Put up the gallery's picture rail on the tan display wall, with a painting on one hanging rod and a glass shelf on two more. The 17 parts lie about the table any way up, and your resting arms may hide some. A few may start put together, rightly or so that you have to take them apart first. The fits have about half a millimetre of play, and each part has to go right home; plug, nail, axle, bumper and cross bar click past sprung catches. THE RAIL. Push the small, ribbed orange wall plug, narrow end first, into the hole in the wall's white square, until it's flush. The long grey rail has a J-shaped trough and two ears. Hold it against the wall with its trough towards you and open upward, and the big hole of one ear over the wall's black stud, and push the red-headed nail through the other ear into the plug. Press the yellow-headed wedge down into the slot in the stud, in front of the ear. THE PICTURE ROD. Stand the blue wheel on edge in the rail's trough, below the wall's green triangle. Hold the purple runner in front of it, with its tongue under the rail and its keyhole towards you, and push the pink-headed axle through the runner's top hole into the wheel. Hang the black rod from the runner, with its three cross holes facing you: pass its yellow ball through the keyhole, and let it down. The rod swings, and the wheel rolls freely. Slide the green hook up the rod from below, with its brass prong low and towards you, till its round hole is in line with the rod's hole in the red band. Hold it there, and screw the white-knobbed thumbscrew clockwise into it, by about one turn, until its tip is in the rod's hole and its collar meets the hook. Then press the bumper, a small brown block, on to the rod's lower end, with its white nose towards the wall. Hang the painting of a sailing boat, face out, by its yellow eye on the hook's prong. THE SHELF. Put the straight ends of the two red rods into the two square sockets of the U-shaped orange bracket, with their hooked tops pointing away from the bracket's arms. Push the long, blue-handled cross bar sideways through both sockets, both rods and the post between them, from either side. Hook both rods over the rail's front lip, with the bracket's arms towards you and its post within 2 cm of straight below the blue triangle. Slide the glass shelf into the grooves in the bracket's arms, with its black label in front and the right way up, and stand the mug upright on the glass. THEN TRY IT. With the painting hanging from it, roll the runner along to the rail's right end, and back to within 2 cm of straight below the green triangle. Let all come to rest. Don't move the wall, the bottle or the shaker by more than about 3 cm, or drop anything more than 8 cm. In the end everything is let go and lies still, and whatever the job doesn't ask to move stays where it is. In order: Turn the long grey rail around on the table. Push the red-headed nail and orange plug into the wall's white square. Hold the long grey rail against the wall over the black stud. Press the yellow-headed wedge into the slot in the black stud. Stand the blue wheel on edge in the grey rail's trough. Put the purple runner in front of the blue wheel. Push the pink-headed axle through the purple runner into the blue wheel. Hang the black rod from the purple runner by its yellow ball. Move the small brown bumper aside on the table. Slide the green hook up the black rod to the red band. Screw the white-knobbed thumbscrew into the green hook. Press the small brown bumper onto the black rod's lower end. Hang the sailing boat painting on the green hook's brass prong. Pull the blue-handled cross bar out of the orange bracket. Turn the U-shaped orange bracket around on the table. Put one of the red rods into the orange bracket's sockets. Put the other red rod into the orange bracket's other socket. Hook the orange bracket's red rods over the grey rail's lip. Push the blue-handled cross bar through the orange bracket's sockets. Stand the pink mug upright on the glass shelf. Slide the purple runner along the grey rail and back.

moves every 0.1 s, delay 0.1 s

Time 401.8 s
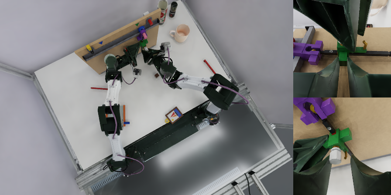C583 R502697344451503587579545542035 L496693348588501547499600500014

R499485500518500470500
R498483500518500471500
R498483499518499472500
R497483499518499472500
R496484499518499472500
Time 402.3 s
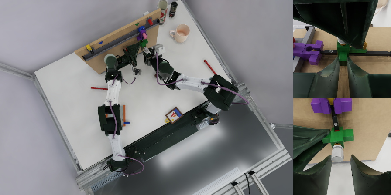C583 R503698344452505588588508547035 L496693348588500547499600500014

R496485500518499472500
R495487499518499472500
R495490499518499471500
R496490500514500478500
R496488500510500486500
